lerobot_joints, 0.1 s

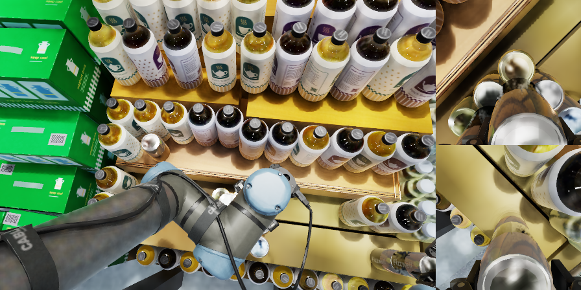R joints -102 -102 -149 -20 89 -57, 274 -501 219, 0 0 -100, 71 -70 0, 70. L joints -121 -117 -121 -33 91 13, 358 -64 226, 0 0 -100, -70 -71 0, 64. Camera 288 -30 950, 31 12 -94, 14 -99 -8
{"right_j1.pos": -102.0, "right_j2.pos": -102.4, "right_j3.pos": -149.4, "right_j4.pos": -19.8, "right_j5.pos": 89.4, "right_j6.pos": -57.3, "right_grip.pos": 79, "left_j1.pos": -121.4, "left_j2.pos": -116.5, "left_j3.pos": -120.9, "left_j4.pos": -33.4, "left_j5.pos": 91.2, "left_j6.pos": 13.1, "left_grip.pos": 73}

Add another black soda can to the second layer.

{"right_j1.pos": -101.8, "right_j2.pos": -100.7, "right_j3.pos": -149.4, "right_j4.pos": -21.6, "right_j5.pos": 89.4, "right_j6.pos": -57.3, "right_grip.pos": 33, "left_j1.pos": -121.3, "left_j2.pos": -116.9, "left_j3.pos": -121.0, "left_j4.pos": -33.2, "left_j5.pos": 91.2, "left_j6.pos": 13.2, "left_grip.pos": 33}
